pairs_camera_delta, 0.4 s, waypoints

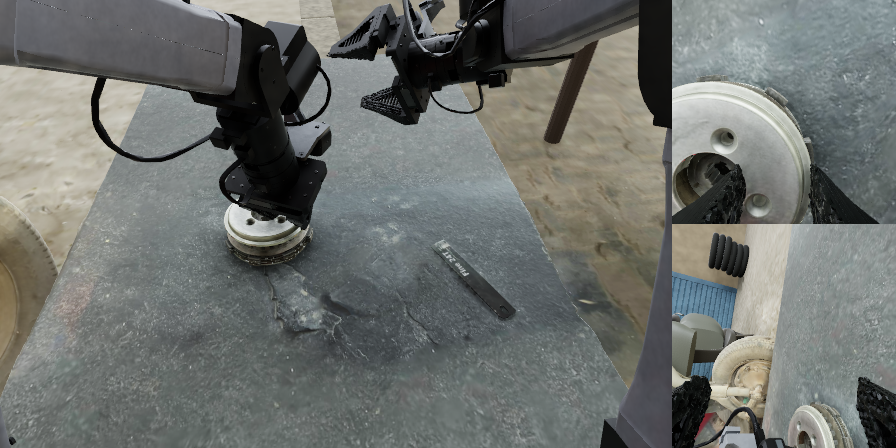R 24 -192 592, -84 -2 55, 47 50 73, 90. L -58 -10 577, 12 50 86, 93 24 -27, 39. Camera 444, -3 -71 -70

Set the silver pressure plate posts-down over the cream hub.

R: position x=+0 y=+0 z=+0 rotation rx=-0.1 ry=+0.0 rz=+0.0 | L: position x=+0 y=+0 z=+0 rotation rx=+0.0 ry=-0.3 rz=-0.3 grip=+15
